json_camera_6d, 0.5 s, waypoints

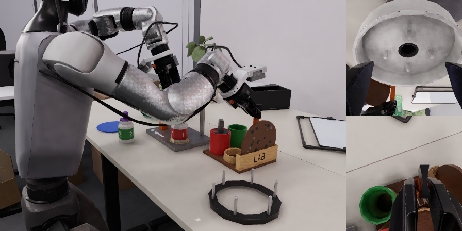R 208 -3 742, 68 63 36, 23 28 -93, 13. L 5 -67 819, 37 91 18, 25 -28 93, 74. Camera 327, 0 -96 -29
{"right": {"position": [0.208, -0.003, 0.742], "rotation": [0.691, -0.722, -0.041, 0.233, 0.276, -0.933], "gripper": 0.013}, "left": {"position": [0.005, -0.067, 0.819], "rotation": [-0.897, 0.296, 0.328, 0.246, -0.281, 0.928], "gripper": 0.074}}

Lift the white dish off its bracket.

{"right": {"position": [0.207, 0.010, 0.746], "rotation": [0.692, -0.721, -0.040, 0.236, 0.279, -0.931], "gripper": 0.000}, "left": {"position": [0.004, -0.067, 0.819], "rotation": [-0.897, 0.297, 0.329, 0.247, -0.281, 0.927], "gripper": 0.075}}
